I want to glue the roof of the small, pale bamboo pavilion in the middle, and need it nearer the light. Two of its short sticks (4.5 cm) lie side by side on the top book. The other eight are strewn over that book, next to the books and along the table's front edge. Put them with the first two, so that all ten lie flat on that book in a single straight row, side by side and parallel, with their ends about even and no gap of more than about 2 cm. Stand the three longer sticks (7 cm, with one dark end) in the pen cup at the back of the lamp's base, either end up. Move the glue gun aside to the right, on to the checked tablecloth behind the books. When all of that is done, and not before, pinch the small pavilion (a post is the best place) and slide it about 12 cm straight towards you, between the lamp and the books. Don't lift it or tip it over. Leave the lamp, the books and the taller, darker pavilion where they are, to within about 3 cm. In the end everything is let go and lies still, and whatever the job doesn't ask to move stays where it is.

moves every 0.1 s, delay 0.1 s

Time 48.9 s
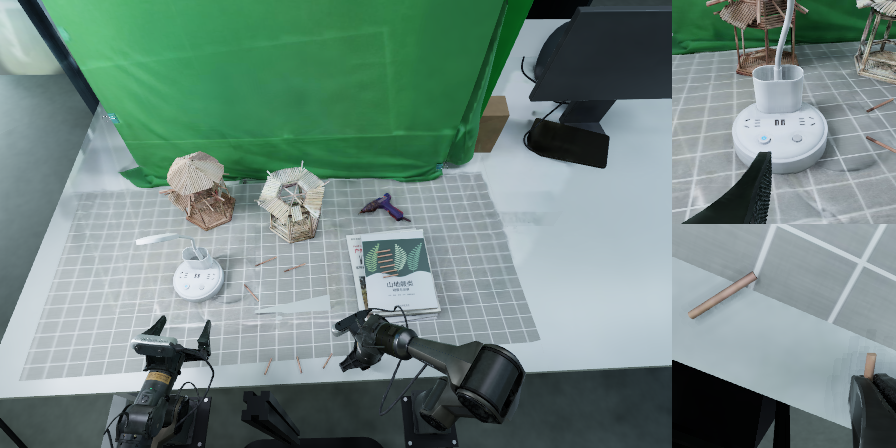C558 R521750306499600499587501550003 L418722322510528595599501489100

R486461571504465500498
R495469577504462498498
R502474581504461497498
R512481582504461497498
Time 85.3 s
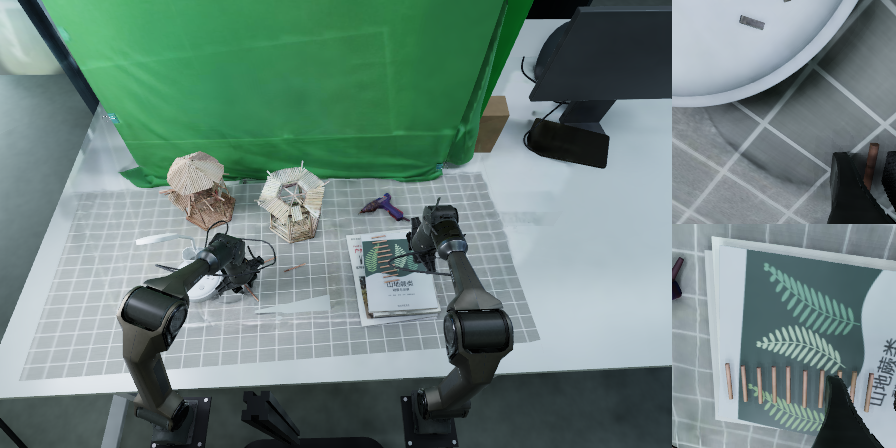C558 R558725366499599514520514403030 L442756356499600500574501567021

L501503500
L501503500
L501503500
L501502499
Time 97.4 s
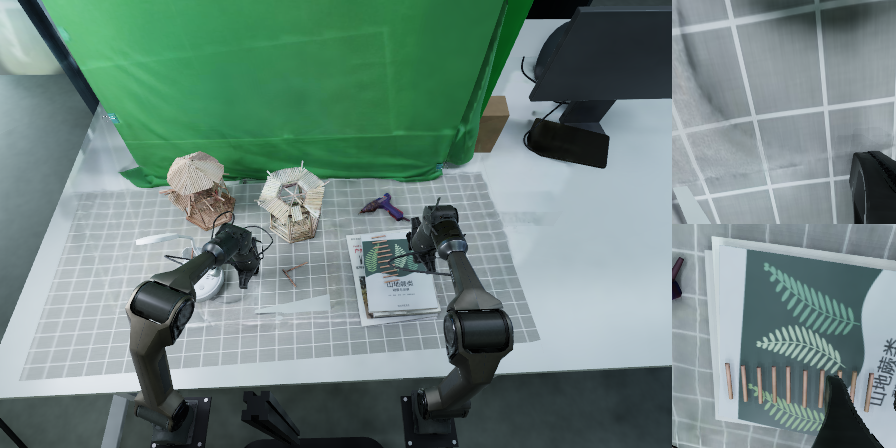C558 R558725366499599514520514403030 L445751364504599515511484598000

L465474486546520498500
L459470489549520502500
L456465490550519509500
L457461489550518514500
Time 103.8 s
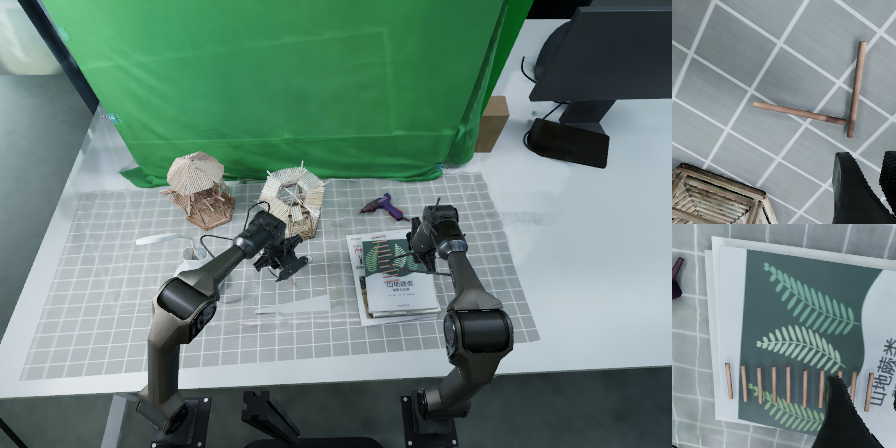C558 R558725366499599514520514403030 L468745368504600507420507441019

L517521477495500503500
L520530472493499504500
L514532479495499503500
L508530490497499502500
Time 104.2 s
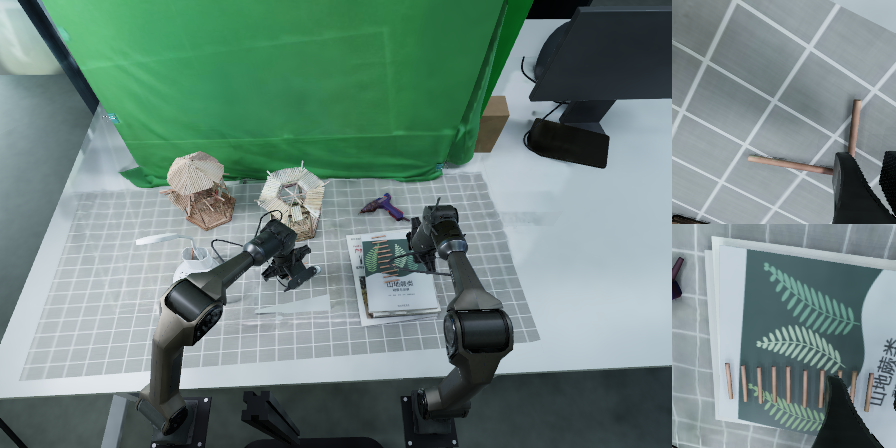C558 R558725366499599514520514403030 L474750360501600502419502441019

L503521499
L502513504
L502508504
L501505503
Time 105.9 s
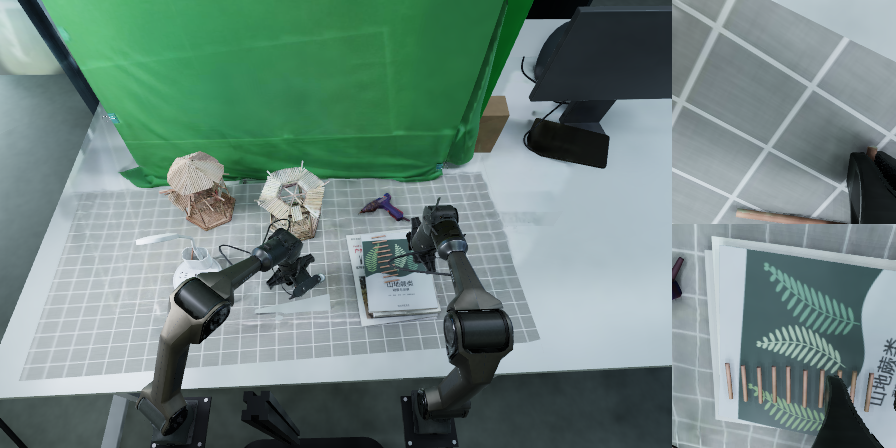C558 R558725366499599514520514403030 L475757359500600500419499441003

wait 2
L496490500502498499498
L492479501503497498498
L472471505510486493498
L455465511517476488498
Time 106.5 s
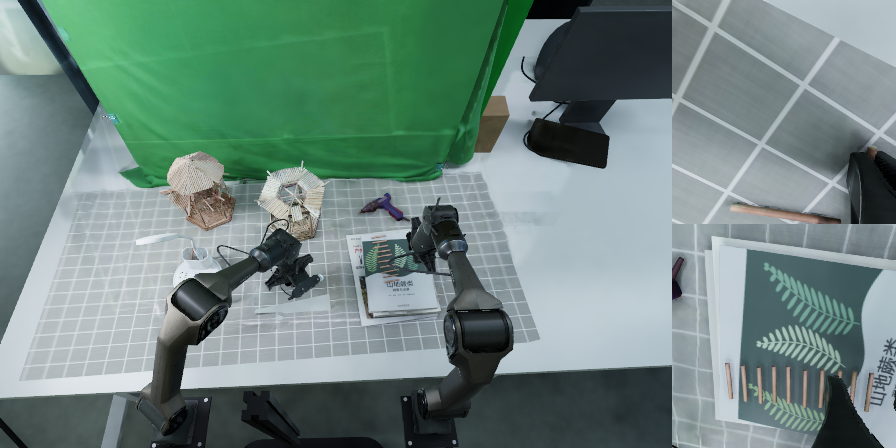C558 R558725366499599514520514403030 L472754358501600502422502438003

L441469514523466483498
L437474514525462481498
L439478511526461479498
L442479508527462478498
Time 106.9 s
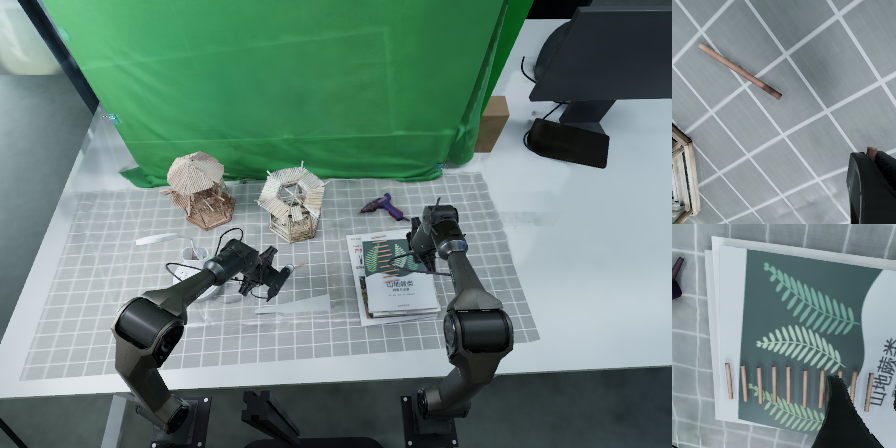C558 R558725366499599514520514403030 L455747359512596525451528418003

L446479504527463476498
L448478502527463475498
L452475499527464473498
L455473497527465471498
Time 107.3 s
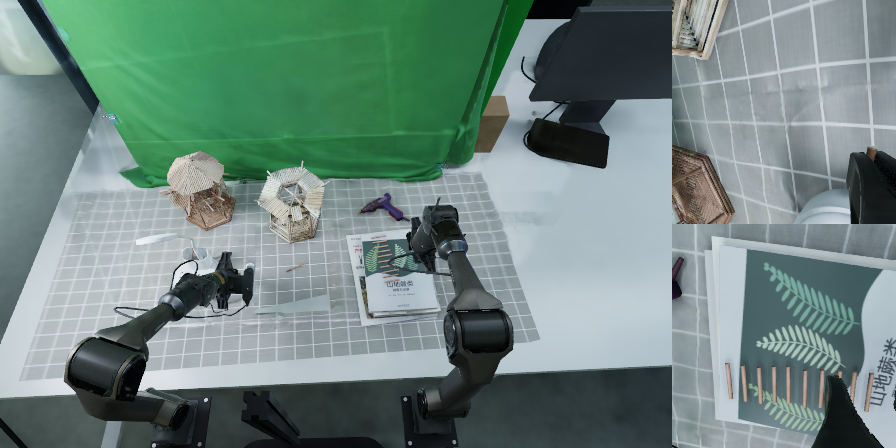C558 R558725366499599514520514403030 L436743359515581556498557418003

L459470496528467469498
L461469494528468467498
L465465494527470465498
L467463495527473464498
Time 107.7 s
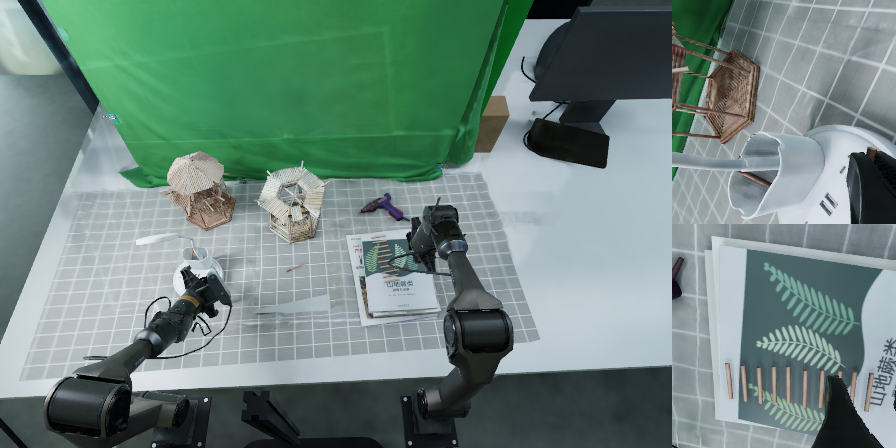C558 R558725366499599514520514403030 L421735355509554583553568450003

L470461498527476462498
L473459500527478461498
L476459509526481458498
L477462516524483457498
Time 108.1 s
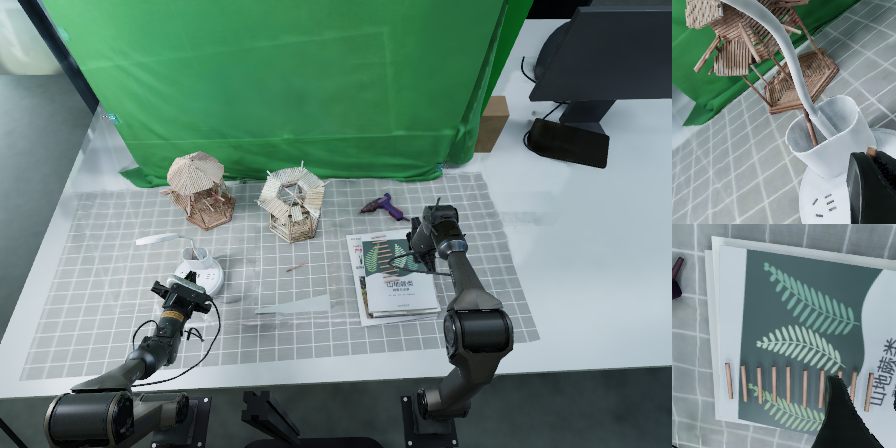C558 R558725366499599514520514403030 L412726355502531595584551482003

L479472531519486456498
L481480542516489457498
L486488544511493466498
L490493539508496475498
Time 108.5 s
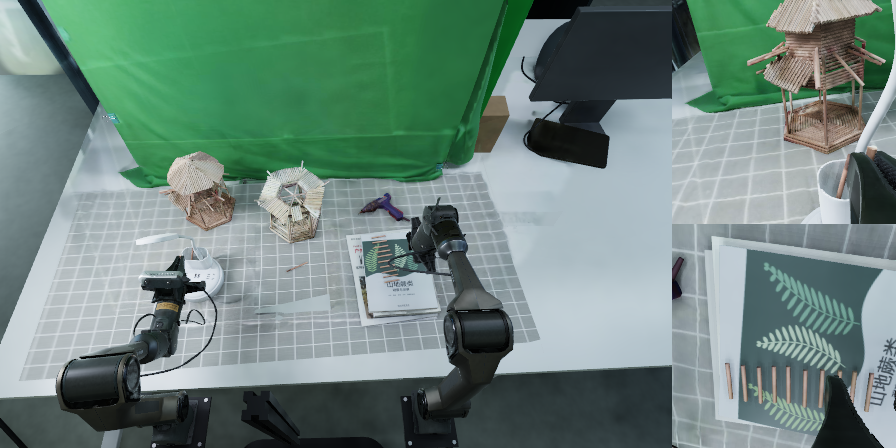C558 R558725366499599514520514403030 L406720364495514599600508504003

L495495524505498486498
L497494513504499494498
L499493506504499498498
L499492505503500500498
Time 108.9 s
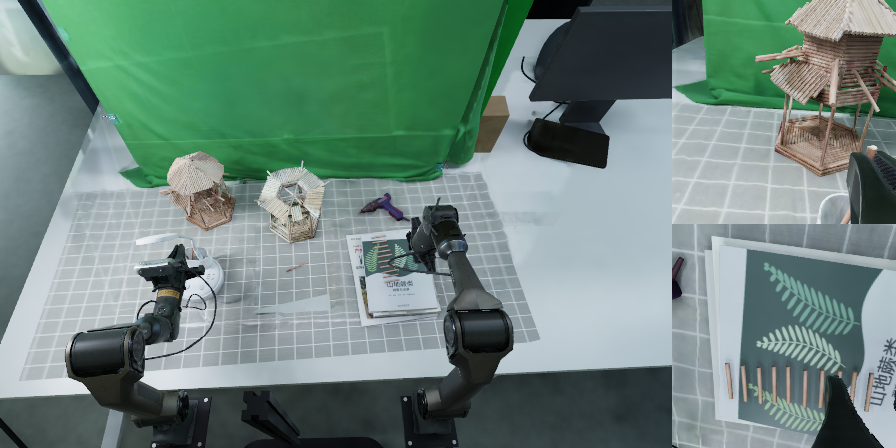C558 R558725366499599514520514403030 L404720371494512599599492507003

L499492504503500500498
L500493504503500500498
L500494503
L500496502
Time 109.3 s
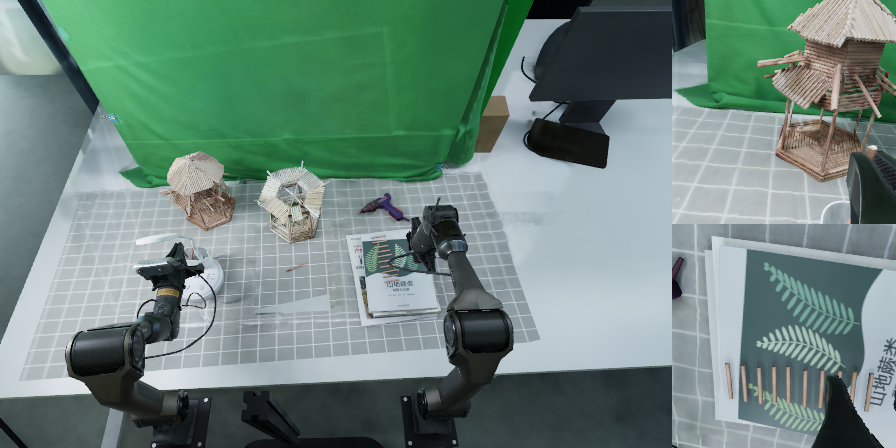C558 R558725366499599514520514403030 L404719372493510599599491507003

L500498501
hold
hold
hold
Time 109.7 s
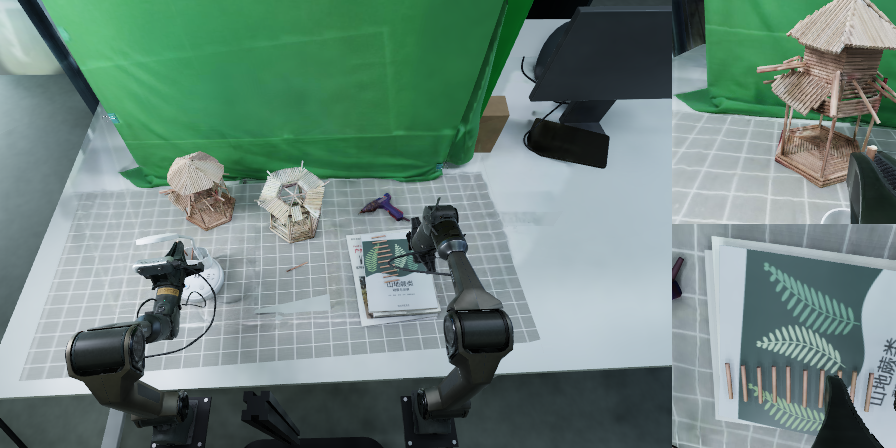C558 R558725366499599514520514403030 L404719372494509599599491507003

hold
L500509501497500500498
L500518502495500500498
L500525503492500500498
L500528504491500500498
L500527504492500500498
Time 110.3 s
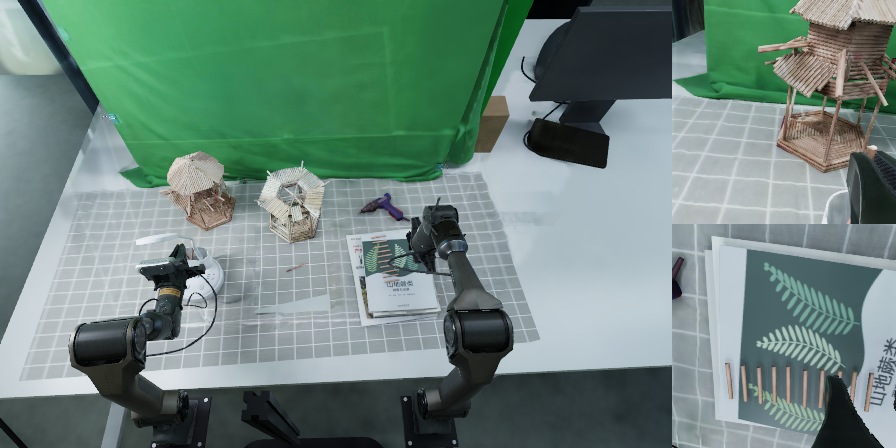C558 R558725366499599514520514403030 L404724373493514599599491508003

L500528503491500500498
L500520501493500500498
L500511500496500500498
L501506500498500500514
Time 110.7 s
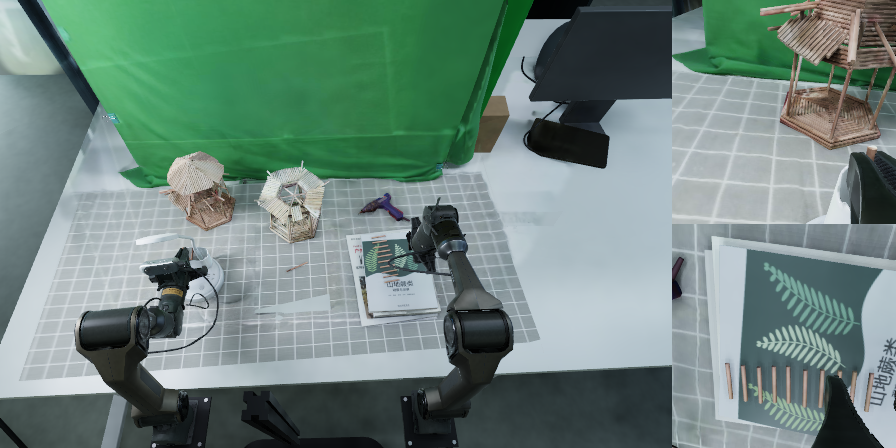C558 R558725366499599514520514403030 L403731374493521598599491509003

L501504500498500500509
L501503500498500500505
L500502499
L500502499
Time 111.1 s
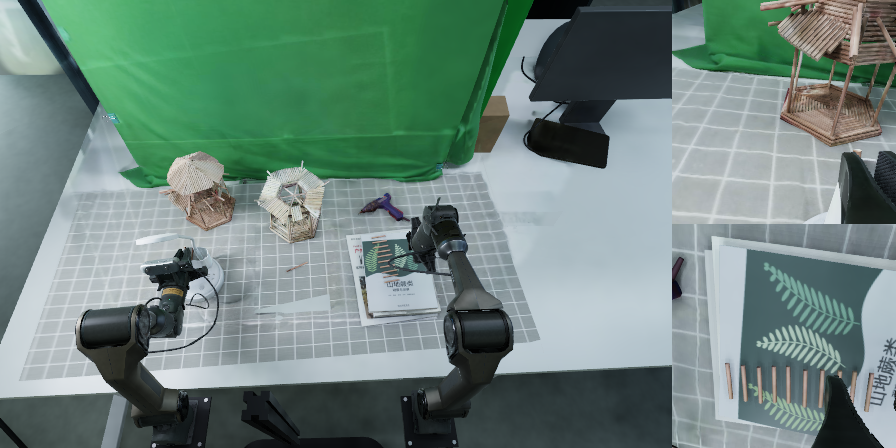C558 R558725366499599514520514403030 L403731374493522597599491509012

hold
L501493493
L501486486500500501500
L509484471498504506500
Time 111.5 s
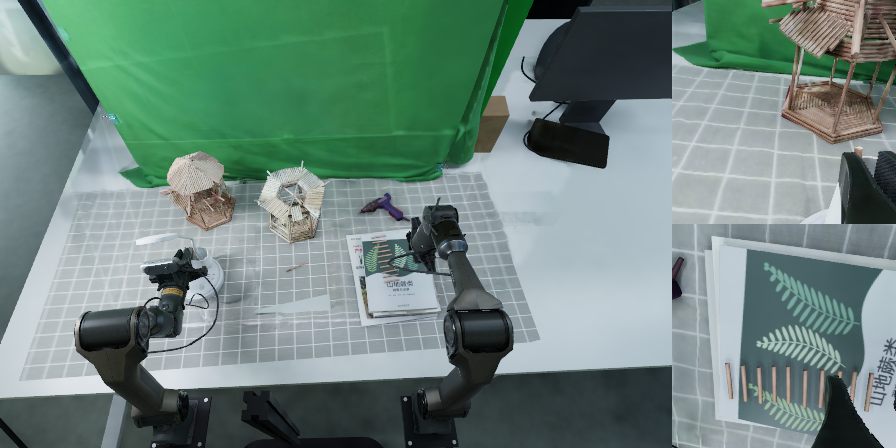C558 R558725366499599514520514403030 L403730373493522597599491509012

L516488457495507510500
L536506458486516517500
L554522464478524522500
L565534478472530525500
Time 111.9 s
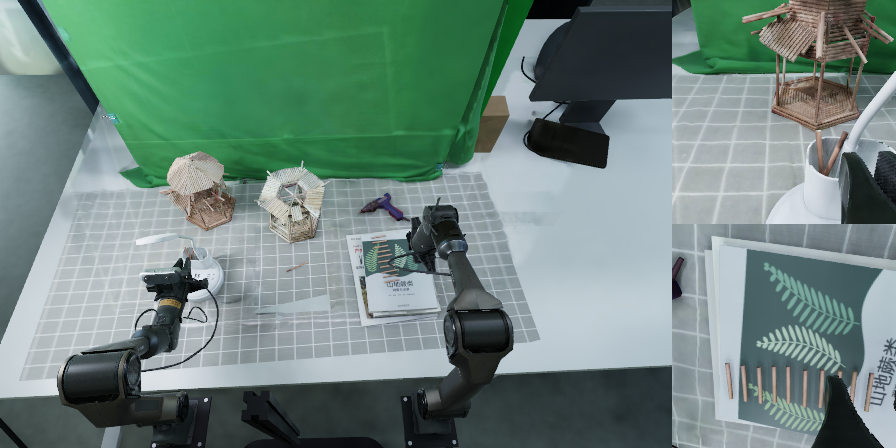C558 R558725366499599514520514403030 L410727363499528596600502500012

L566538486470532526500
L567533495471533526505
L567528498472533526505
L568526499472532528505
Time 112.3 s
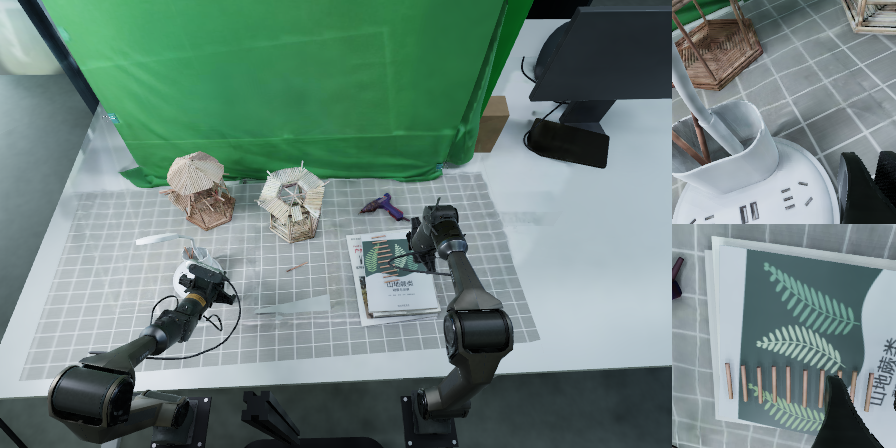C558 R558725366499599514520514403030 L433737359520559578590521461014

L569524498473532529500
L570520497474532530500
L572517497474532530500
L567514499477527527500
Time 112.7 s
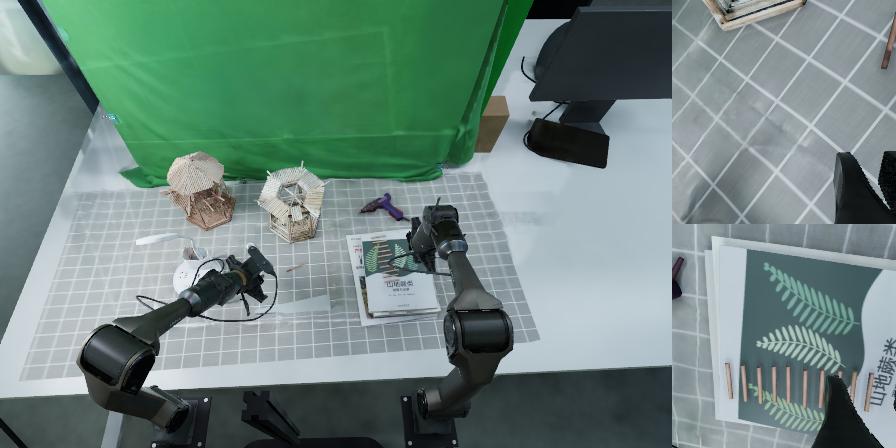C558 R558725366499599514520514403030 L460744360520587544556527422017

L561512500479522525500
L542513504486514518500
L526514507490509512500
L510511505495504506500
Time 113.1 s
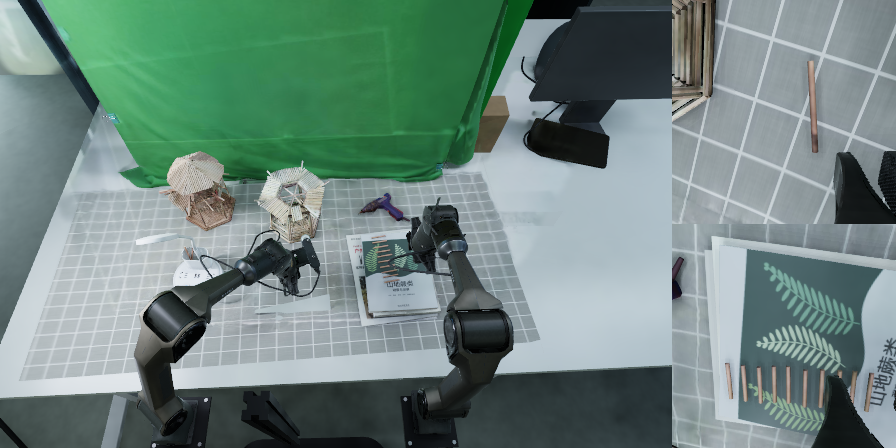C558 R558725366499599514520514403030 L478747363508596525533521408017

L502506502497502504500
L499503500
L498502499
L498502499
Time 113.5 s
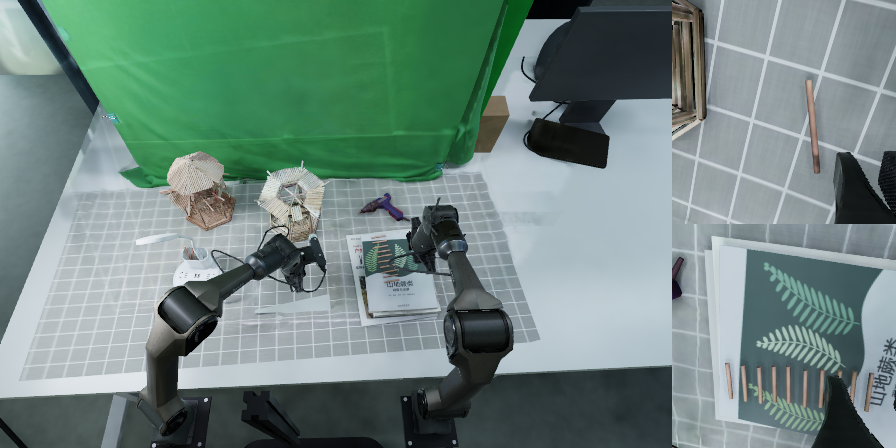C558 R558725366499599514520514403030 L478748364506597524532520407017

L498502499
L498502499
hold
hold
hold
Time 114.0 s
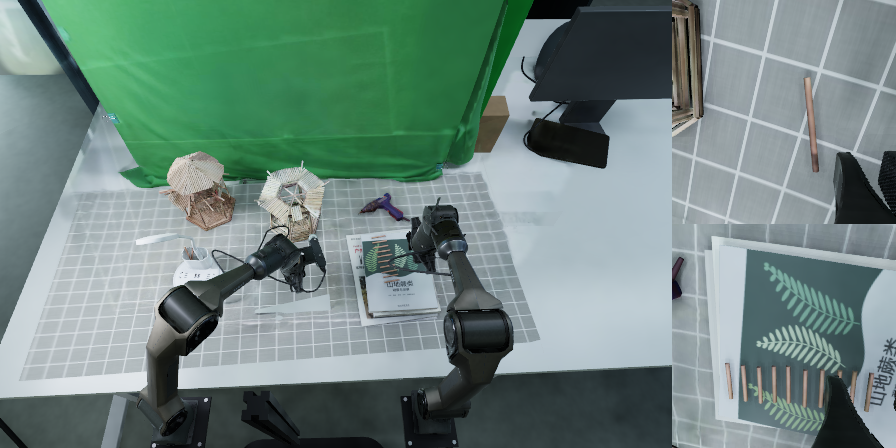C558 R558725366499599514520514403030 L478749363505597523532520407017

hold
L502504505499500501500
L505507510497500502500
L507510514496500503500
L507511515495500504500
L506510516495499503500
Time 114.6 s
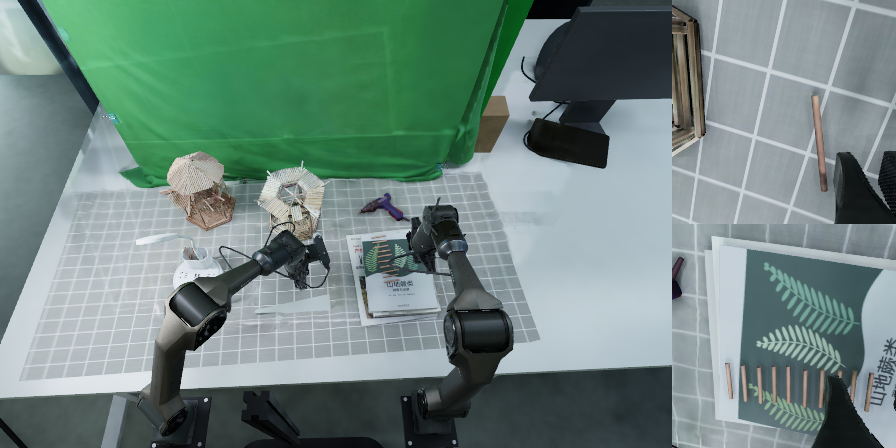C558 R558725366499599514520514403030 L480751366503598520530518406017

L504509517495499502500
L502509516496499501500
L501510515497499500500
L500508509
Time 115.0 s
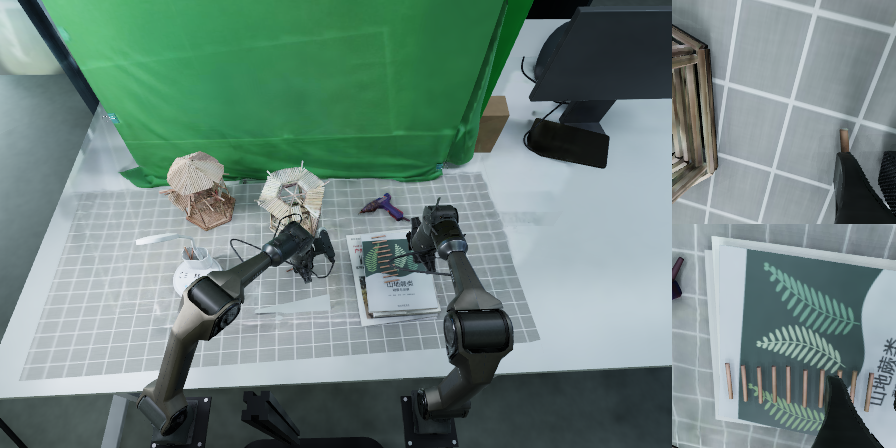C558 R558725366499599514520514403030 L482755372500599516530515406017

L499506505
L499502502
hold
hold
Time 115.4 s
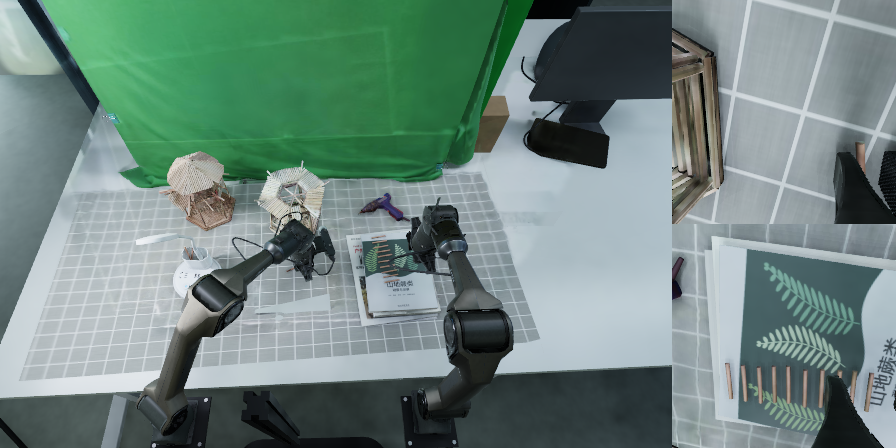C558 R558725366499599514520514403030 L483756373500599515530514406017

hold
hold
hold
hold
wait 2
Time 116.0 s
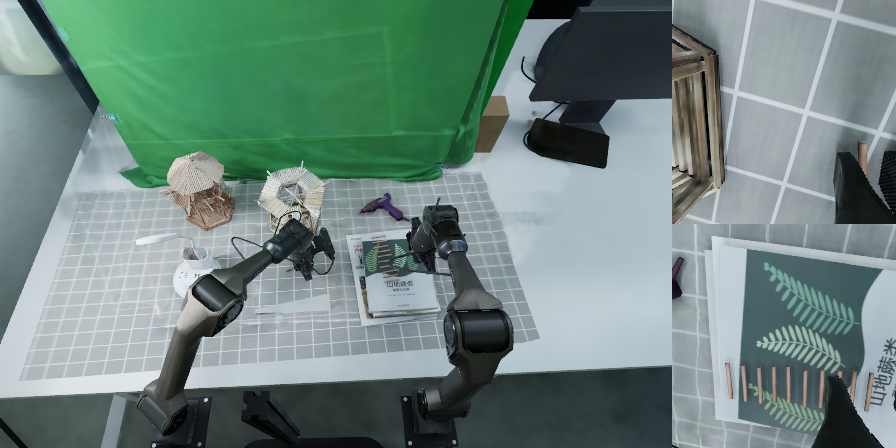C558 R558725366499599514520514403030 L482756374501599514531513406017

hold
L500501500500500500491
L500501500500500500491
L500501500500500500495
L499500499
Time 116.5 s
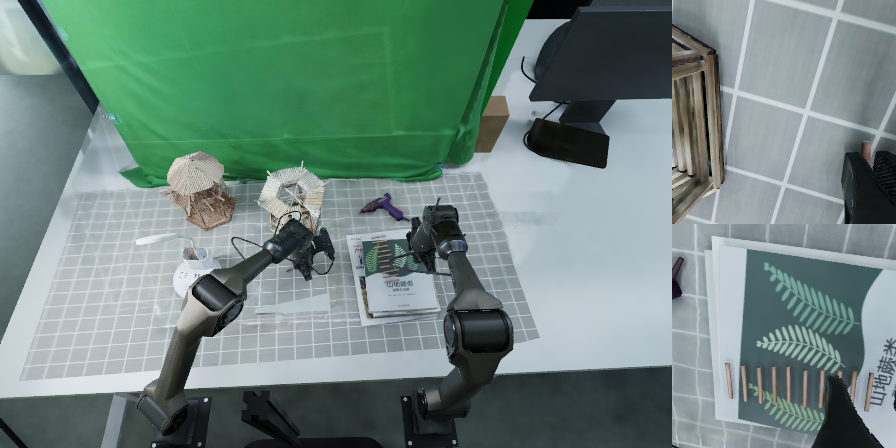C558 R558725366499599514520514403030 L482757374501599514531513406008

hold
hold
L499500499500500500492
L499500499500500500492
hold
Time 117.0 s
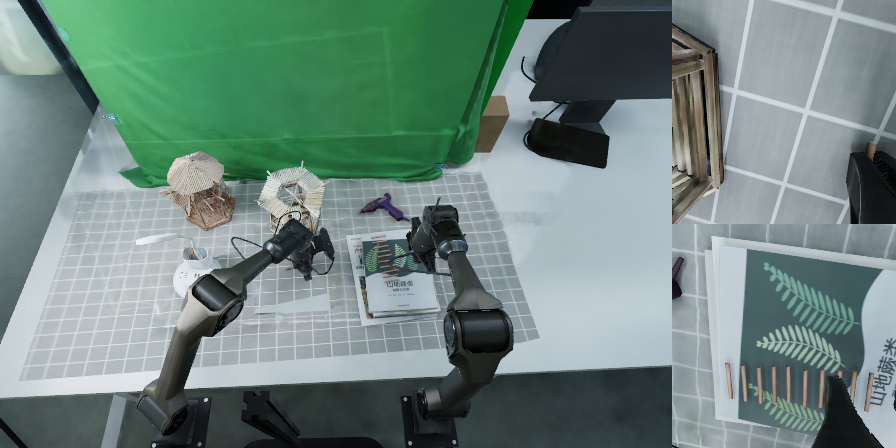C558 R558725366499599514520514403030 L482757374501599514531513406003

hold
hold
L500496491
L500493483
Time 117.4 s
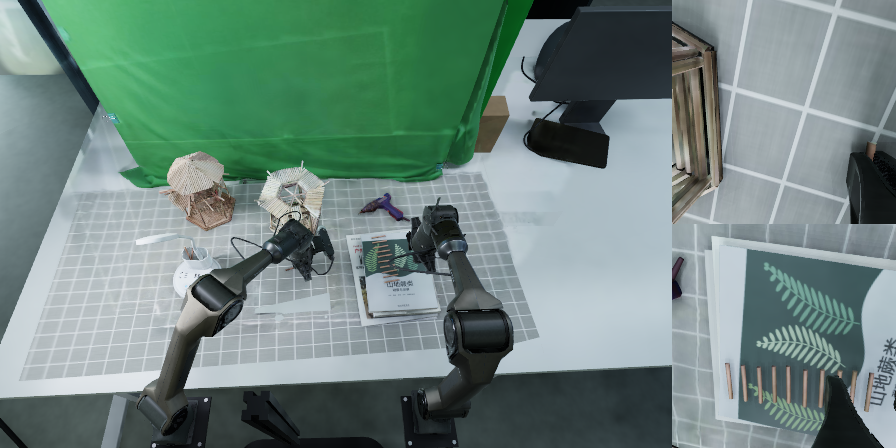C558 R558725366499599514520514403030 L482757373500599514531513406003

L494488474503499497498
L490483470506498494498
L481478474514494486498
L473474482521489479498
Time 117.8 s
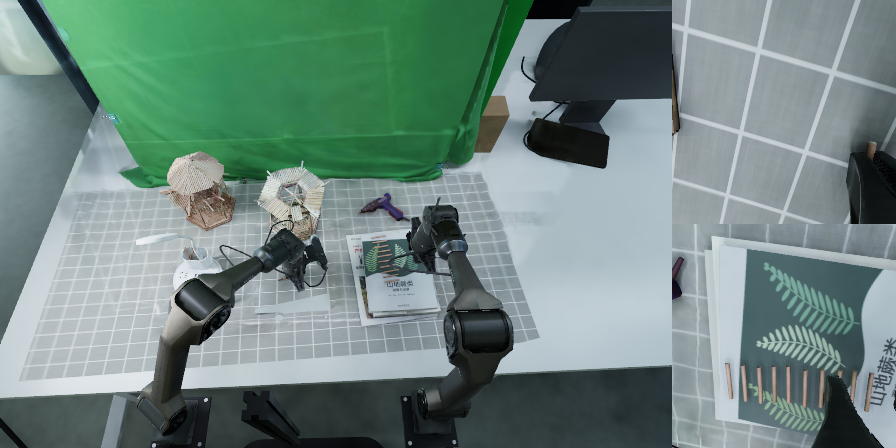C558 R558725366499599514520514403030 L476755364502599514533513407003

L461471492527483472498
L451469501530478469498
L443465507531474467498
L440462508531472467498
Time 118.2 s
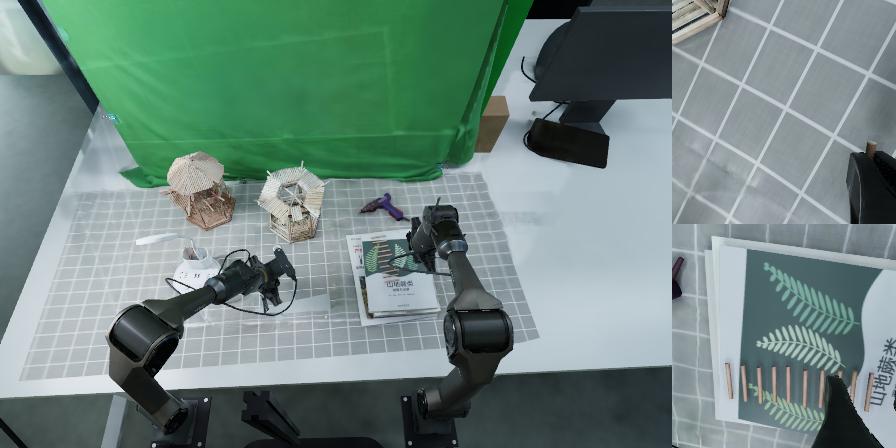C558 R558725366499599514520514403030 L461748358521589541555524420003

L438458506532471468498
L436455504532470468498
L434452503532470469498
L434450502533470470498
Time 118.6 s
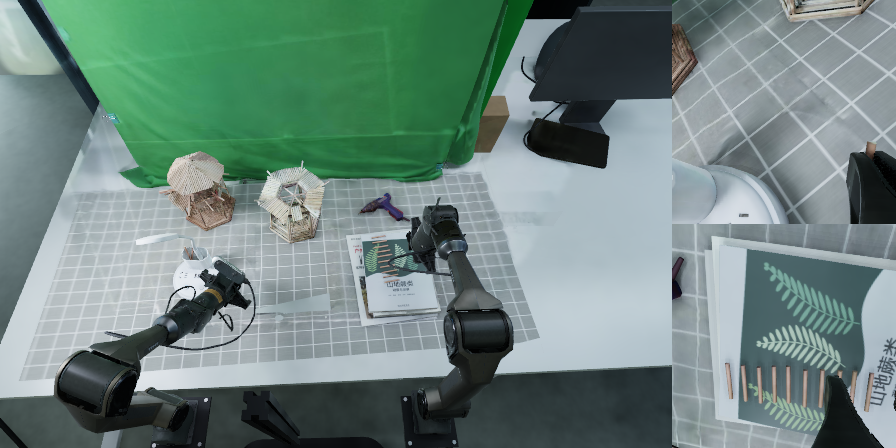C558 R558725366499599514520514403030 L435737357523558578589520459003

L434447505533471472498
L434445508534471473498
L441453524529475474498
L450463538525480476498
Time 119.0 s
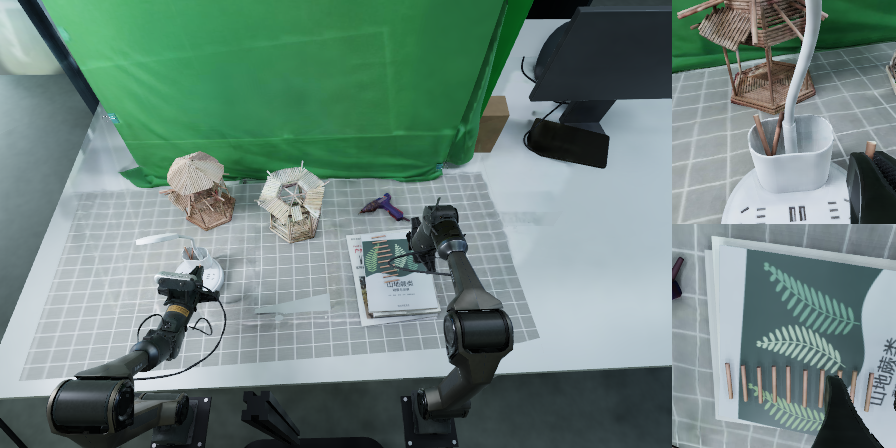C558 R558725366499599514520514403030 L416725359507528596600504492003

L467480541516487482498
L482489539510493488498
L493492526506498493498
L497493515504499496498
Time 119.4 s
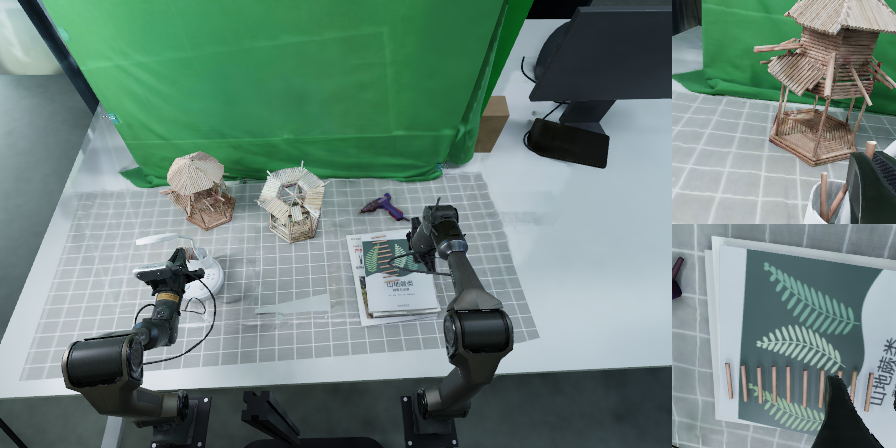C558 R558725366499599514520514403030 L405721369495514599599487507003

L499492508504500498498
L501492506504501499498
L501491506504500499498
L501491506504501499498
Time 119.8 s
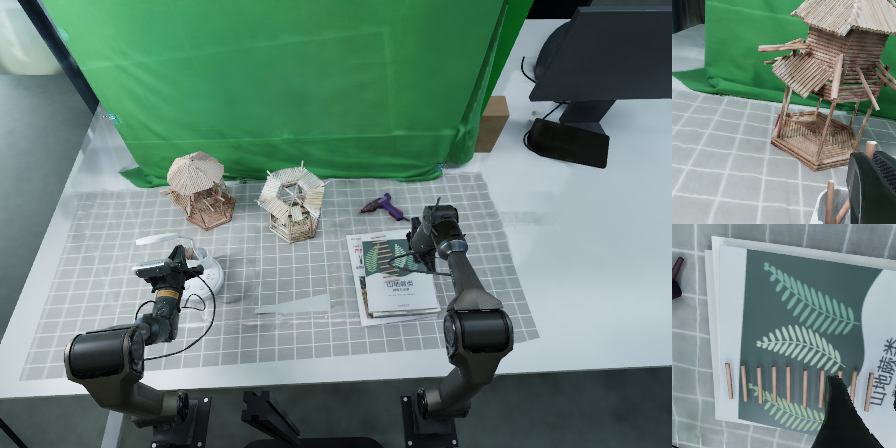C558 R558725366499599514520514403030 L404721371494514599599485508003

L502493505503501500498
L502496503
L501498501
hold
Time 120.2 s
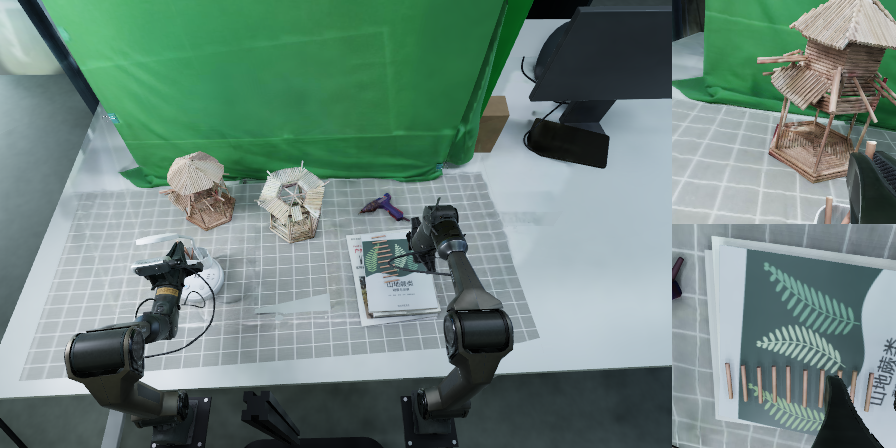C558 R558725366499599514520514403030 L404719372494511599598484507003

hold
L501508501497500500498
L501516502495500500498
L500524503492500500498
L500529503491500500498
L500529503491500500498
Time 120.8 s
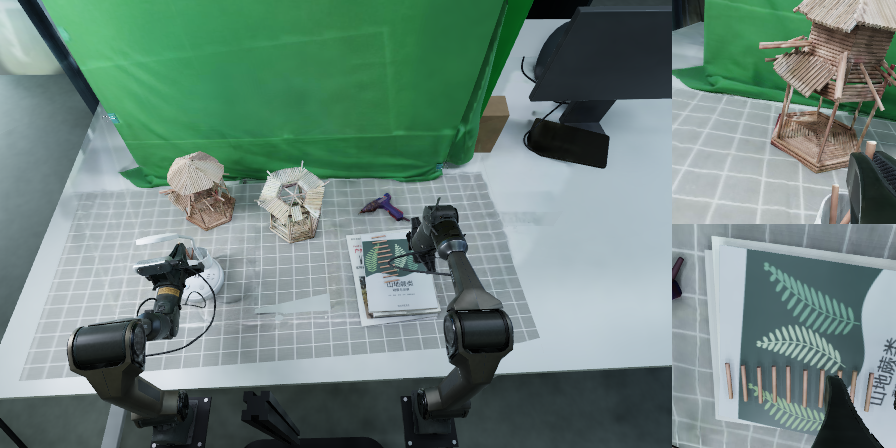C558 R558725366499599514520514403030 L404723373494515599598484508003

L501528502490500500498
L501519501493500500498
L501511500495500500498
L500507499497500500514
